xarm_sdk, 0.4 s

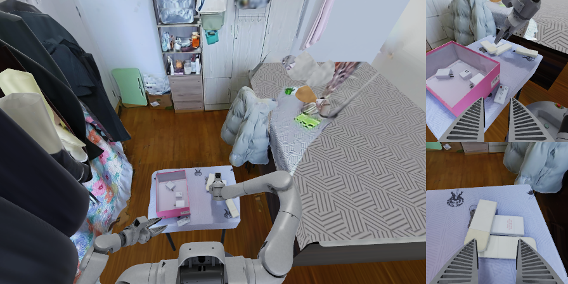R 580 -86 82, 56 -3 -83, -4 -100 0, 71. L 315 229 162, 52 -56 -64, -73 -68 0, 45. Camera -120 -16 1281, 68 -4 -73, -4 -100 1
right.set_servo_cartesian([579.6, -85.7, 82.3, 179.8, -34.1, -2.2])
right.set_gripper_position(502)
left.set_servo_cartesian([315.3, 229.3, 162.2, -180.0, -49.9, -46.9])
left.set_gripper_position(321)

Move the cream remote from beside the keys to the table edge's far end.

right.set_servo_cartesian([599.1, -38.6, 77.3, 180.0, -35.0, -13.7])
right.set_gripper_position(556)
left.set_servo_cartesian([315.3, 229.1, 162.4, -179.9, -49.9, -47.0])
left.set_gripper_position(327)
